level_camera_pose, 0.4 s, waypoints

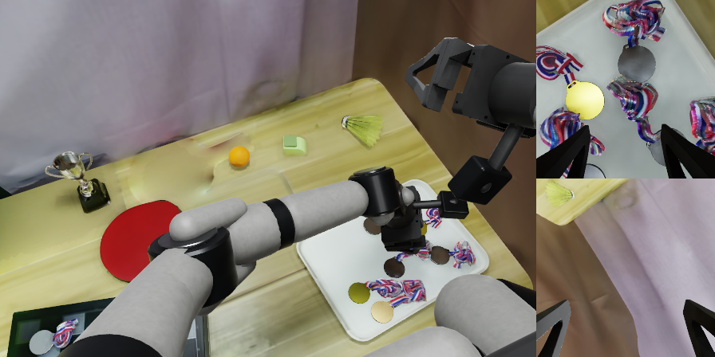R 198 376 367, -34 61 71, -90 -43 -6, 89. L 264 773 374, 45 89 -4, -7 -1 -100, 57. Camera 825, 0 84 54, 100 0 0
R550594342466561571410457494089 L566693343545589496493499400057

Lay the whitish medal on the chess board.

L568692343547588496491500400058
